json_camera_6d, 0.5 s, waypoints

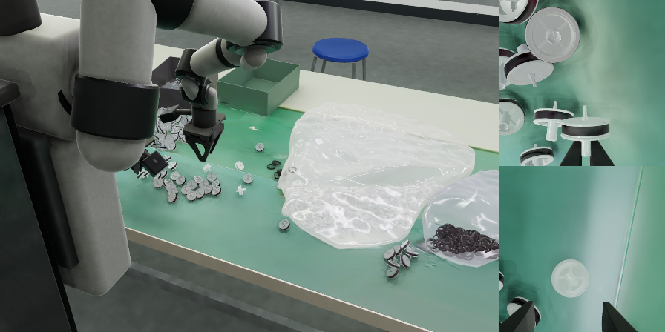R -106 -31 1198, -3 79 61, 36 -56 75, 34. L -267 8 1168, 2 63 78, -66 59 -46, 4. Camera 692, 0 -83 -55
{"right": {"position": [-0.106, -0.031, 1.198], "rotation": [-0.932, -0.238, 0.273, 0.361, -0.558, 0.747], "gripper": 0.034}, "left": {"position": [-0.267, 0.008, 1.168], "rotation": [0.750, 0.507, -0.424, -0.661, 0.593, -0.460], "gripper": 0.004}}

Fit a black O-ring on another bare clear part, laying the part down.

{"right": {"position": [-0.110, -0.027, 1.203], "rotation": [-0.934, -0.221, 0.280, 0.357, -0.560, 0.748], "gripper": 0.034}, "left": {"position": [-0.265, 0.018, 1.172], "rotation": [0.706, 0.622, -0.339, -0.705, 0.575, -0.415], "gripper": 0.000}}
